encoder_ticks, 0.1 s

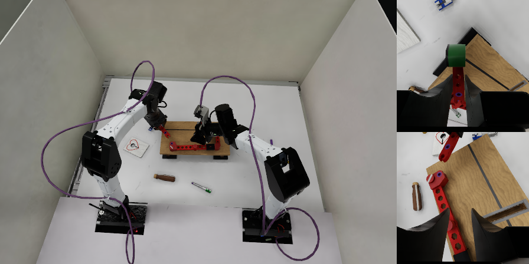R joints 31 101 64 1 -41 -8, 323 18 132, 17 88 -44, 90 -32 -28, 34. L joints -20 106 93 -63 -11 -62, 369 176 127, 26 9 -96, 67 -73 11, 17. Camera -108 -23 984, 47 2 -88, 5 -100 0
2404,3201,2771,2055,1577,1959,34,1822,3260,3106,1333,1926,1346,17

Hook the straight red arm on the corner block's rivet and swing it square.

2432,3190,2836,1864,1511,1650,34,1827,3286,3101,1303,1884,1345,3
